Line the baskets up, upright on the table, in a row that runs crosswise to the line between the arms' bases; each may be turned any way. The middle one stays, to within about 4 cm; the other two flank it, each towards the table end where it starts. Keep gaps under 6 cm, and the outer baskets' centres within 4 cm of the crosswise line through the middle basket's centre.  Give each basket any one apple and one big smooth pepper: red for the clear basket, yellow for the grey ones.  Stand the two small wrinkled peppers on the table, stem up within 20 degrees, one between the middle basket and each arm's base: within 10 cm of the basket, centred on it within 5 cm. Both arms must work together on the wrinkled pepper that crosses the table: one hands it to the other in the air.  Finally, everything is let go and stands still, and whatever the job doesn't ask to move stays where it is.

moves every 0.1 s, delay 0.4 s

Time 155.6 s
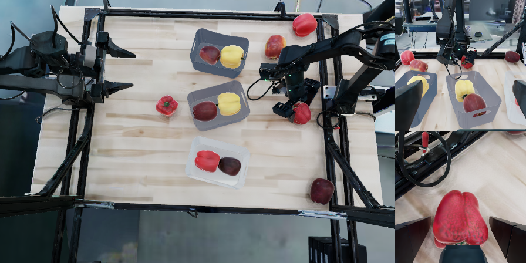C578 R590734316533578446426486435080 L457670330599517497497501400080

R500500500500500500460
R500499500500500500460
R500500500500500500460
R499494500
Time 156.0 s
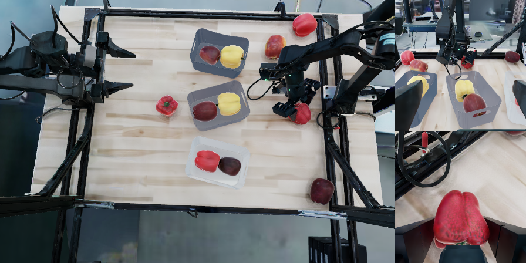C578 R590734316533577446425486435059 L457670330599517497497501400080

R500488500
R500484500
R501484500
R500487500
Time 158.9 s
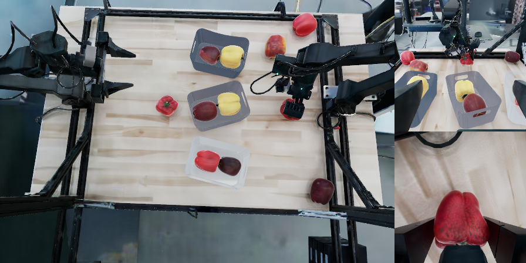C578 R579727318495592462466462414058 L457670330599517497497501400080

R478485500514485529490
R483485500512488524490
R488487500509492518490
R493492500505496510490
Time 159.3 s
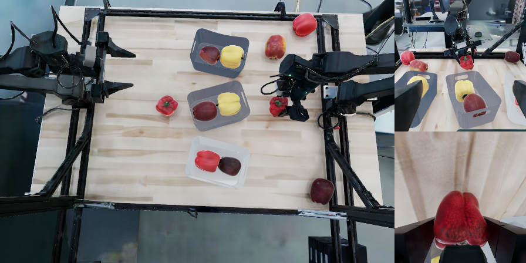C578 R567725319458587473509474404058 L457670330599517497497501400080

R497497500502498504490
hold
hold
hold
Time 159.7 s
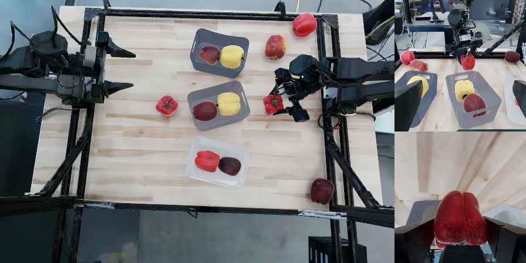C578 R560719319437575477529495404058 L457670330599517497497501400080

hold
hold
hold
R500505499
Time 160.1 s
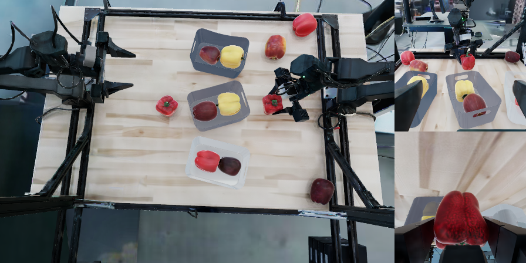C578 R560719319436574477530497405058 L457670330599517497497501400080

R500509500
R500511500500500499490
R499509500
R499509500
R499507500
R500506500501500499490
R500505500
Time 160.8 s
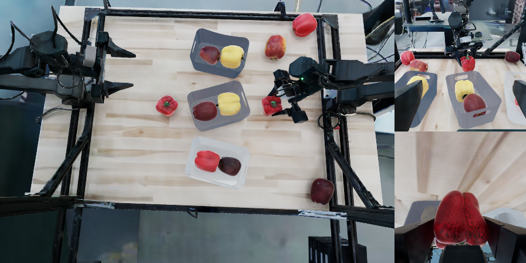C578 R560722319437574477530496405058 L457670330599517497497501400080

R499505501
R500506500
R500505500
R500505500
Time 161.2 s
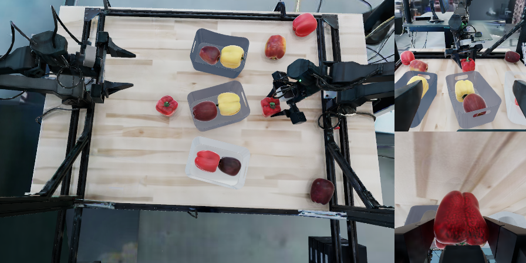C578 R560725319437574477531497405058 L457670330599517497497501400080

R500505500
R499505500
R500505500
R500505500
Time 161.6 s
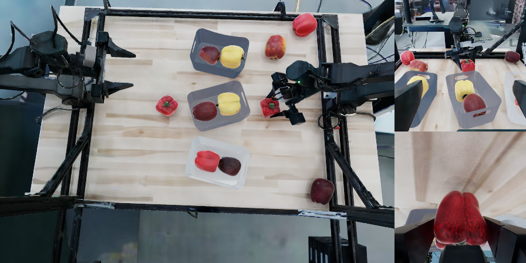C578 R560727319437575477531497405058 L457670330599517497497501400080

R500505500
R500505501
R500504501
R500502500
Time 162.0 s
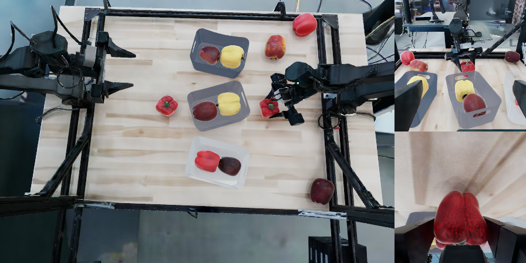C578 R560729319437575477531497405058 L457670330599517497497501400080

hold
hold
hold
hold
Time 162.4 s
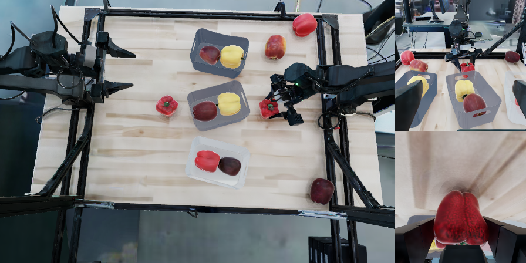C578 R560731319437575478530497405058 L457670330599517497497501400080

hold
R499500501500500500523
R500500500500500500523
R500500500500500500520
R500500499500500500505
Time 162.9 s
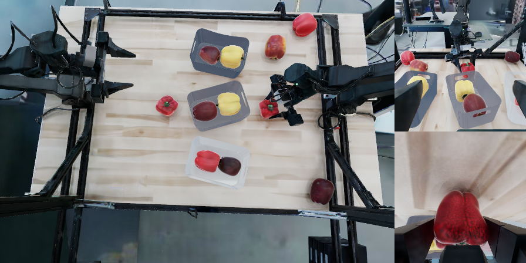C578 R560731319437575477530497405058 L457670330599517497497501400080

hold
hold
hold
R503495501
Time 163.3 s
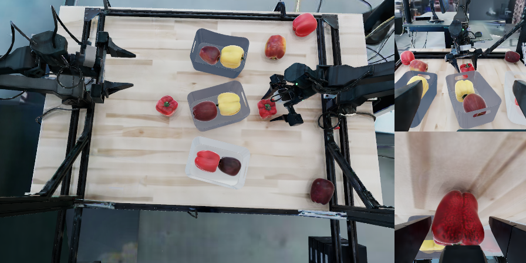C578 R560731319437575478530497405079 L457670330599517497497501400080

R506490502
R507487503
R507486502
R507487502
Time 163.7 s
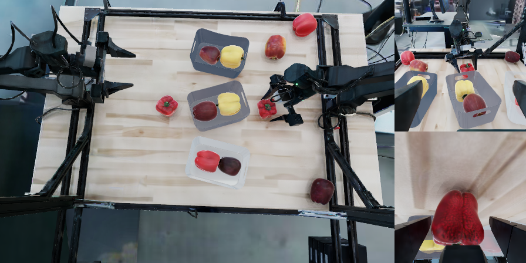C578 R560730319437575478530497405080 L457670330599517497497501400080

R506487502
R506487503
R507487503
R507487502
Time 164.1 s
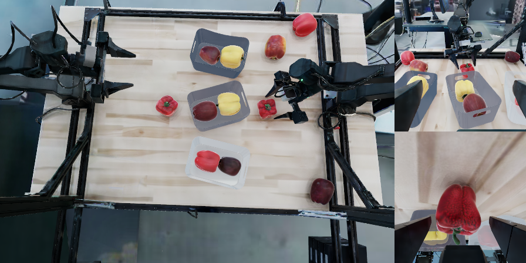C578 R563726320437575478530497405080 L457670330599517497497501400080

R507487502
R507487502
R506487503
R504492501
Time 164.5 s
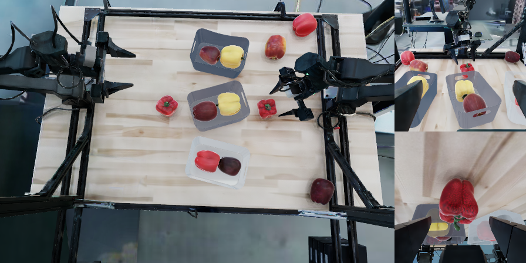C578 R565720321437575478530497405080 L457670330599517497497501400080

R501497500
hold
hold
hold
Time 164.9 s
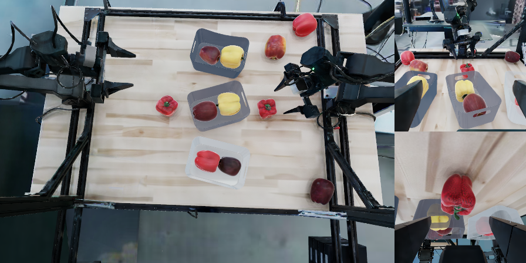C578 R568716322437575478530497405080 L457670330599517497497501400080

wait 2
R499495500500501500500
R496483502501504500500
R494467503502509501500
R494453502502513503500
R498443501500516506500
R502440502499516508500
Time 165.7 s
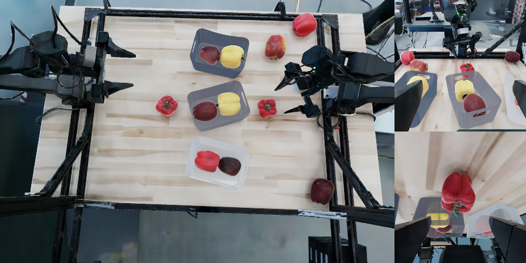C578 R567713322437574478529497404080 L457670330599517497497501400080

R506443501497515509500
R508453502497512508500
R507471501498507505500
R504489501499503502500
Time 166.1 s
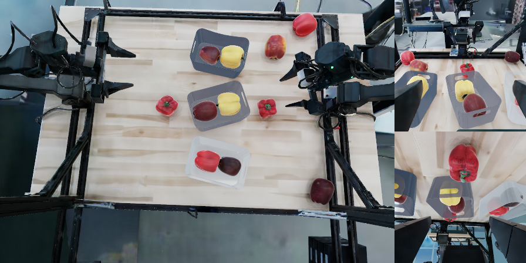C578 R565695323430571492512500401080 L457670330599517497497501400080

R501498500
hold
hold
hold
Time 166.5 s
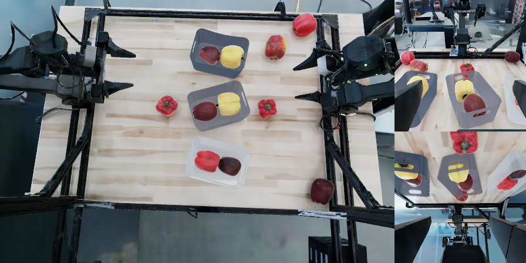C578 R567679323423564501498499400080 L457670330599517497497501400080

hold
hold
hold
hold
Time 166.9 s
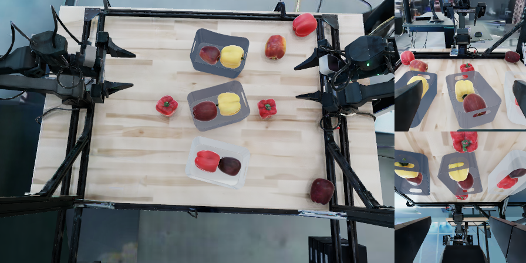C578 R568678323423564501498499400080 L457670330599517497497501400080

hold
hold
hold
hold
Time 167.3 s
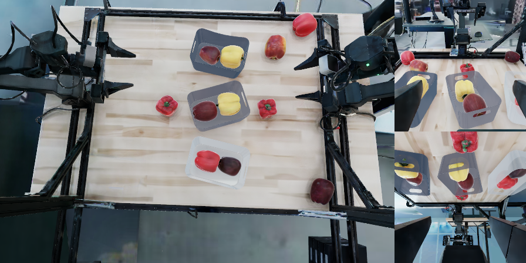C578 R568678323423564501498499400080 L457670330599517497497501400080

hold
hold
hold
hold
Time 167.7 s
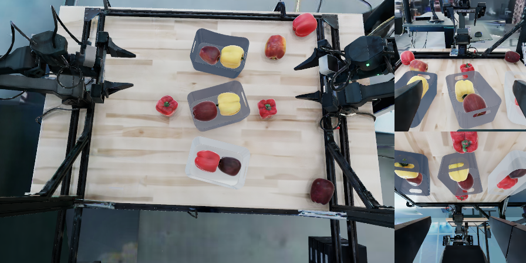C578 R568678323423564501498499400080 L457670330599517497497501400080

done
